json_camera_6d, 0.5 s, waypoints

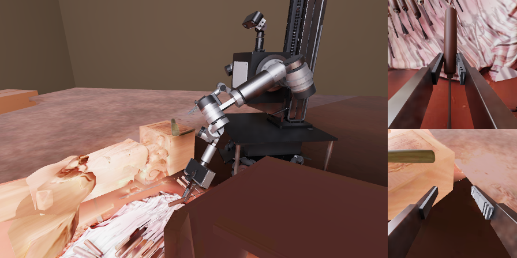R -31 -113 1501, -78 61 13, -10 -34 94, 50. L -41 321 934, -48 88 -5, -50 -23 83, 19. Camera 702, 0 -94 -34
{"right": {"position": [-0.031, -0.113, 1.501], "rotation": [-0.613, -0.720, -0.326, -0.101, -0.338, 0.936], "gripper": 0.050}, "left": {"position": [-0.041, 0.321, 0.934], "rotation": [-0.720, -0.421, -0.552, -0.505, -0.229, 0.832], "gripper": 0.019}}

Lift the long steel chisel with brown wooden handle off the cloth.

{"right": {"position": [-0.031, -0.113, 1.501], "rotation": [-0.613, -0.720, -0.325, -0.100, -0.337, 0.936], "gripper": 0.050}, "left": {"position": [-0.023, 0.236, 1.020], "rotation": [-0.892, -0.450, -0.047, 0.048, -0.196, 0.979], "gripper": 0.000}}
